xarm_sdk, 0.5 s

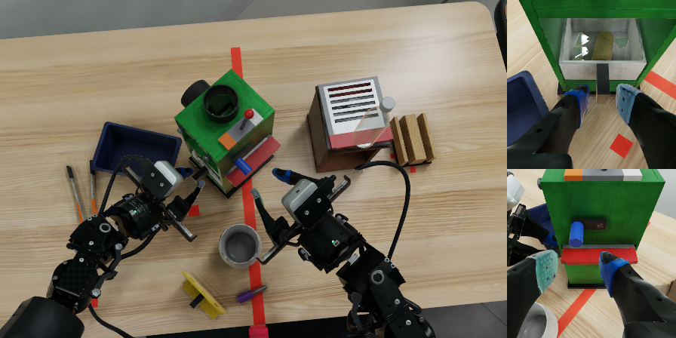R 298 -34 187, 76 57 -30, 60 -80 1, 35. L 345 81 69, 54 -67 -50, -78 -63 0, 24. Camera 149 0 813, 26 -3 -96, -10 -99 0
right.set_servo_cartesian([298.1, -33.9, 187.2, 177.6, -72.3, 39.5])
right.set_gripper_position(313)
left.set_servo_cartesian([344.9, 81.2, 68.8, -179.4, -60.1, -51.8])
left.set_gripper_position(215)

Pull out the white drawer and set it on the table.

right.set_servo_cartesian([298.2, -34.0, 187.3, 177.4, -72.3, 39.6])
right.set_gripper_position(306)
left.set_servo_cartesian([352.4, 74.6, 63.3, -178.6, -59.7, -52.8])
left.set_gripper_position(0)
